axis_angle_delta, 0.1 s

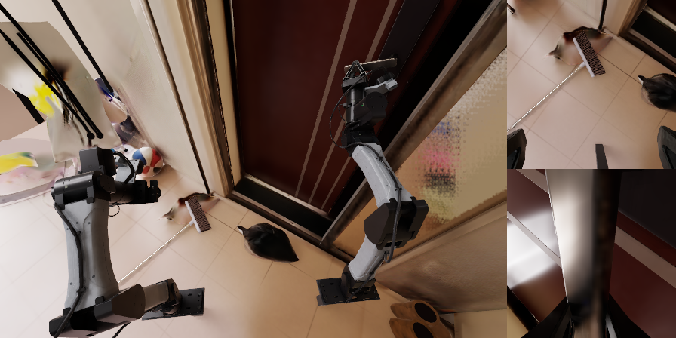R 527 -338 958, 85 -17 50, 32 -59 -74, 24. L 270 369 703, 49 1 -87, 3 -100 1, 98. Camera -91 27 1242, 63 -3 -78, -7 -100 -1

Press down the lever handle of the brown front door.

right position: 0.1 -1.6 -2.8; rotation: -0.81 0.57 -0.14 14.3; gripper: 0.0
left position: 0.0 0.0 0.0
